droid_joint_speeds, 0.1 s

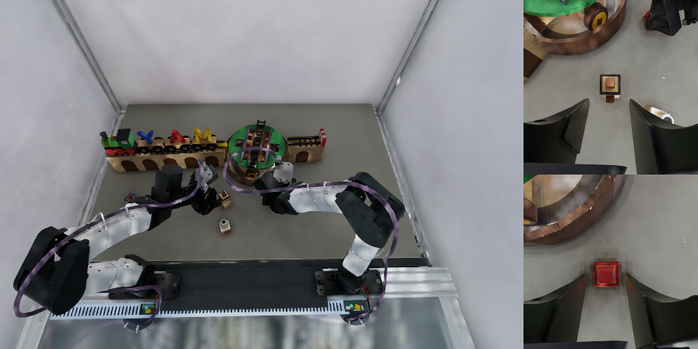R joints 47 96 46 -11 37 45, 289 -105 24, 70 -9 -71, -13 -99 1, 51. L joints -26 67 27 5 25 16, 258 109 93, 48 -71 -51, -82 -57 1, 51. Camera -184 -23 902, 54 -2 -84, -2 -100 2

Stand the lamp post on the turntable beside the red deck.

[-0.01, 0.01, 0.00, 0.02, 0.00, 0.00, 0.39, 0.00, 0.00, 0.00, 0.00, 0.00, 0.00, 0.39]
